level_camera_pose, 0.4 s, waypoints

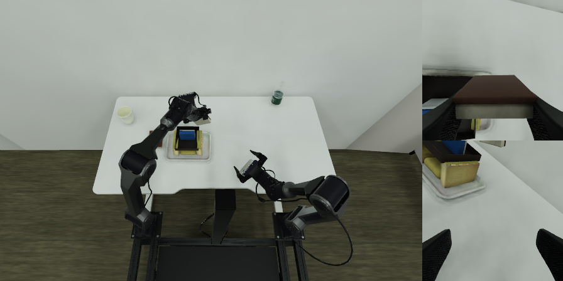R 156 915 420, -44 43 79, 69 -40 61, 99. L -52 822 596, 24 87 44, 96 -29 4, 65. Camera 1033, 1 87 50, 100 -1 0
R539729355456543579569460561099 L487705399524587544596471504065

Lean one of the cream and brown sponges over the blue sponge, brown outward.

R540728358459547578572464560100 L475708397505587549600493501024
